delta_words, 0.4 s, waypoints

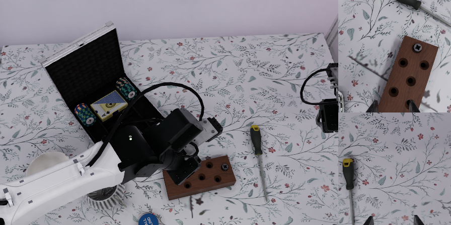R 350 636 338, -1 94 33, 100 0 4, 44. L 33 685 268, 44 85 28, 55 0 -84, 32. Camera 811, -2 87 50, 100 2 0

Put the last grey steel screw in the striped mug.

R right 0 open 1 L right 93 down 42 away 1 tipaway 3 cw 4 tipright 5 open 1
